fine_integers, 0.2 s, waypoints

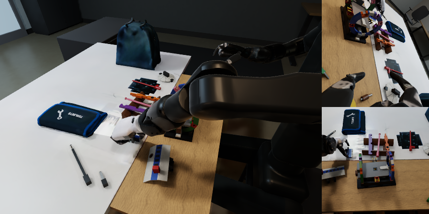R 361 -260 180, 58 67 -45, 71 -16 68, 42, tips 9 86 177, 9 148 190, -6 89 119, -24 94 123, -44 99 121. L 596 190 23, 3 -26 -97, 100 5 1, 76, tips -14 83 177, -13 178 178, 3 103 116, 23 104 115, 41 111 118. Camera 312 608 570, 28 -72 -63, -93 -36 0
36129,-26015,18014,17366,20313,16410,4166,875,8643,17730,884,14772,19021,-581,8915,11870,-2409,9408,12339,-4385,9858,12141,59568,19019,2279,20261,21205,-2511,7628,-1444,8314,17679,-1319,17832,17800,340,10345,11618,2256,10382,11527,4063,11146,11776

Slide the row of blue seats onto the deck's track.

36132,-26010,17995,17356,20331,16417,4430,875,8650,17729,886,14705,19016,-581,8916,11867,-2408,9410,12327,-4384,9858,12139,59440,18793,1462,20434,21221,-2455,8043,-1440,8397,17683,-1319,17826,17801,340,10345,11617,2256,10382,11526,4063,11145,11775
